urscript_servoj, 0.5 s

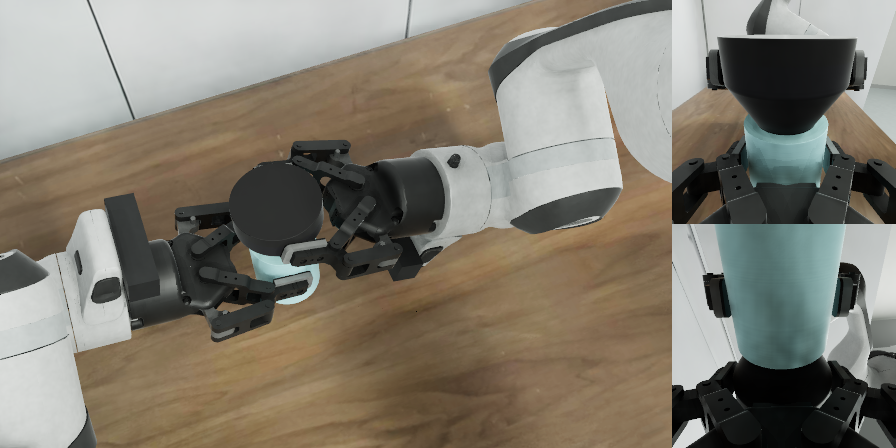R joints -2 27 1 -130 98 72 -15, 484 5 204, 2 94 34, -100 -1 9, 79. L joints 20 18 -23 -133 -81 107 98, 478 3 134, -1 -98 -20, -100 -1 9, 60. Camera 154 73 827, 43 -16 -89, -35 -94 0
servoj([-0.0382, 0.4721, 0.0168, -2.2716, 1.7075, 1.2617, -0.2700]) # right
rq_move(19) # right
servoj([0.3499, 0.3155, -0.3961, -2.3235, -1.4198, 1.8612, 1.7166]) # left
rq_move(76) # left

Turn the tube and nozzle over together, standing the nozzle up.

servoj([-0.0772, 0.4289, 0.0060, -2.3345, 1.7857, 1.3266, 0.1016]) # right
rq_move(139) # right
servoj([0.3015, 0.3720, -0.4035, -2.2549, -1.3622, 1.8320, 1.3062]) # left
rq_move(196) # left
